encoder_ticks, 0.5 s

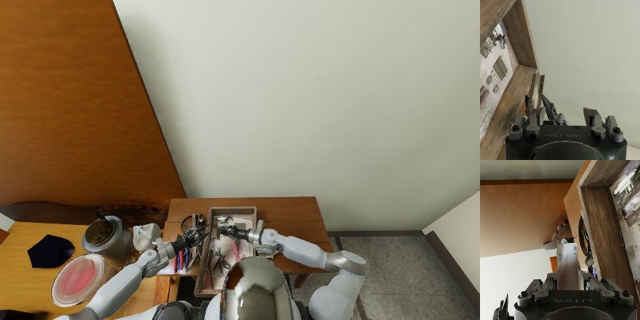R joints -23 51 -45 111 146 -3 16, 418 150 176, 31 90 -31, -20 -25 -95, 31. L joints 151 -14 -77 -116 -155 32 20, 394 206 238, 58 -80 -16, 26 0 97, 57. Camera -60 22 1208, 70 1 -71, -1 -100 -2
1786,2629,1534,3306,3711,2008,2229,31,3766,1891,1171,727,288,2417,2279,57

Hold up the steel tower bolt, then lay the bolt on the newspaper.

1670,2661,1612,3208,3733,1933,2007,0,3766,1891,1171,727,288,2417,2279,54
